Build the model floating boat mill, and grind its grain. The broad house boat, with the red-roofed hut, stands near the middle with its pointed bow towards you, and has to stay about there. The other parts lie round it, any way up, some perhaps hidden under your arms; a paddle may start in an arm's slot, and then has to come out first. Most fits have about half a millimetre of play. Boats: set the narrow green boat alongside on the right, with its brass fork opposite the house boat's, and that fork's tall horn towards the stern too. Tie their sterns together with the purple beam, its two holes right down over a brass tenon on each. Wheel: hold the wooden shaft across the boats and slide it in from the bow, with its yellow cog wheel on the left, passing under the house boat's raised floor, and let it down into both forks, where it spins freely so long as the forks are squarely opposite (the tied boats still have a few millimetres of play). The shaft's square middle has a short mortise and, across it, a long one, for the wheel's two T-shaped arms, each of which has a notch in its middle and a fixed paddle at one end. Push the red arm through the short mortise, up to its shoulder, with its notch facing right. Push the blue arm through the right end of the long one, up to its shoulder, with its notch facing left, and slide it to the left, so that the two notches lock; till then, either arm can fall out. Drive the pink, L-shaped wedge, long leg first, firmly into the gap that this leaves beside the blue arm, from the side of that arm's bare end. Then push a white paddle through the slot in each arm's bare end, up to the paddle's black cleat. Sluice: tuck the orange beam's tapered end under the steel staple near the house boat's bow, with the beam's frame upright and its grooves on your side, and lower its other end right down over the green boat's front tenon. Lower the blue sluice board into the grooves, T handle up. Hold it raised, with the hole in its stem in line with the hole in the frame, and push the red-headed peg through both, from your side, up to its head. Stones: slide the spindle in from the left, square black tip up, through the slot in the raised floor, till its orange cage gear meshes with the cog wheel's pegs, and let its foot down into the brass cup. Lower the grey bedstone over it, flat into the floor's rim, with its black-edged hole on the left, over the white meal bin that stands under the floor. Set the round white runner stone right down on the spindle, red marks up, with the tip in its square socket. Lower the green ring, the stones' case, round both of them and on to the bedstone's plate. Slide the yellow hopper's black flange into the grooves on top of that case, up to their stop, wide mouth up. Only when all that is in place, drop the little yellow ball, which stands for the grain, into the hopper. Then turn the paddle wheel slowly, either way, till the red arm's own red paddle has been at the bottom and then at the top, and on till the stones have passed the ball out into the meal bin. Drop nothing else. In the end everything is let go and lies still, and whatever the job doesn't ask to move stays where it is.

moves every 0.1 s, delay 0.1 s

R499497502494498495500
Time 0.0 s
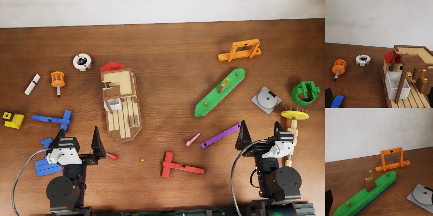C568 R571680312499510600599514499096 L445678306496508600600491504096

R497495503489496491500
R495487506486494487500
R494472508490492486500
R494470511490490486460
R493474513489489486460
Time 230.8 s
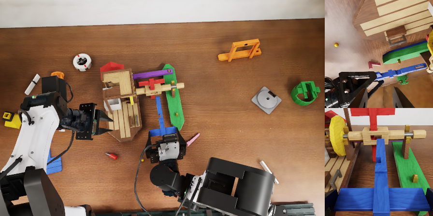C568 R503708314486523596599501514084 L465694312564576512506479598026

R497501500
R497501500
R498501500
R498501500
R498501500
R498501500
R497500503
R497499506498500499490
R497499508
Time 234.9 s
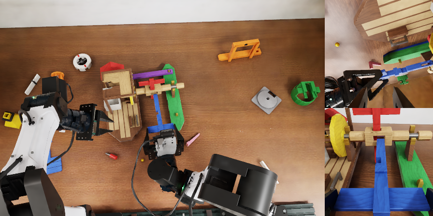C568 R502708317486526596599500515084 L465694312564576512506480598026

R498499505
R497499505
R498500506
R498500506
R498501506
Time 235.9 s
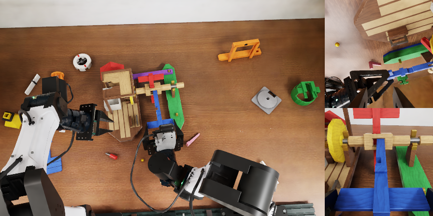C568 R501707320486526596599500515084 L465694312564576512506480598026

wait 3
R500502500
R501504500499499500500
R501504500
R501504500
R501504500
R501504500
R501504500
R501503500
R502503500
R501503500
R501503500
R502503500
R502503500
R502503500
R501503499
R502503499
R502503500
R502503500
R501503499
R501503499
R501503499
R501503499
R501503500
R501503499
R501503500
R501503499
R501503499
R501503500499500500500
R501504500498499500500
R501504500
R501503500
R501502499
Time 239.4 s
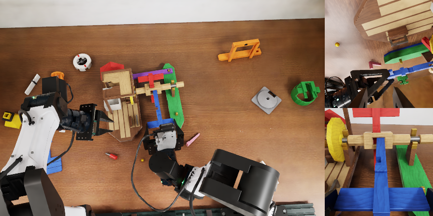C568 R502707321485526595599500516085 L465694312564576512506480598026

R500502499
hold
hold
hold
hold
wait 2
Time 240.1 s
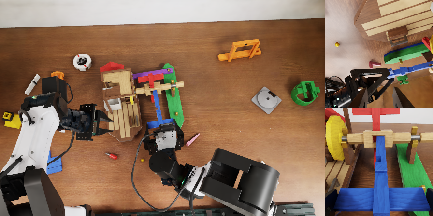C568 R502708321485527595599500516085 L465694312564576512506480598026

hold
hold
hold
R501500499498500500500
R501500499496499500500
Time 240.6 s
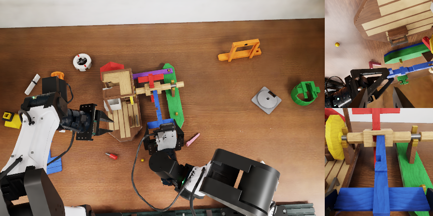C568 R502708320484528595599500516085 L465694312564576512506480598026

R500499500497499501500
R500497501
R501497501
R501498501
R502498501
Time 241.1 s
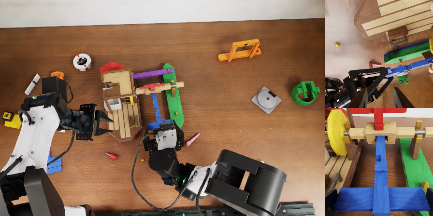C568 R501709320482532593598502519085 L465694312564576512506480598026

R502498501
R502498501
R503498501
R502498501
R502498501
R502498501
R503498501
R502498501
R502498501
R502498501
R502498501
R502498501
R502498501
R502498501
R502498501
R502498501
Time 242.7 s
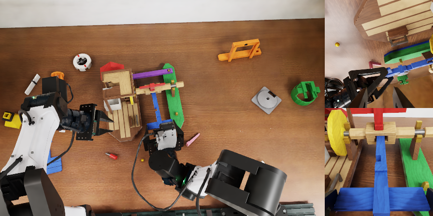C568 R501709320482532593598502518085 L465694312564576512506480598026

hold
hold
hold
hold
hold
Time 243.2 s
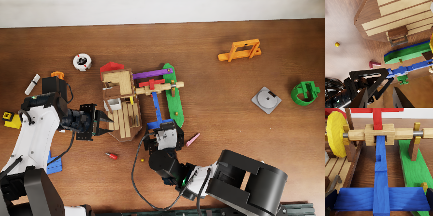C568 R501708320483531593598502518085 L465694312564576512506480598026

R503501500
R505501500
R504501500
R502501500
R502501500
R502501500
R502501500
R502501500
R502501500
R502501500
